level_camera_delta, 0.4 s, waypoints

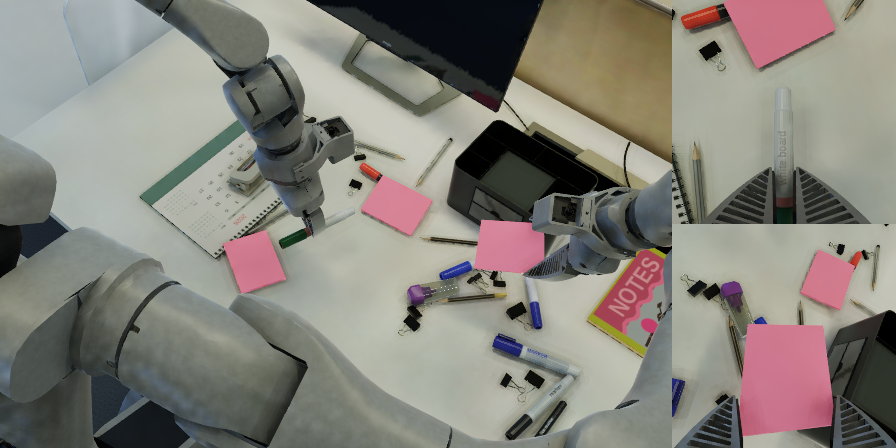R 297 917 592, -25 88 40, 16 -37 91, 71. L -27 1000 684, 15 98 9, 51 0 -86, 14. Camera 1074, 1 82 57, 100 -1 0

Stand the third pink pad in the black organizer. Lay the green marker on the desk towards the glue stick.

R527464543511488481488 L539518473500508500486
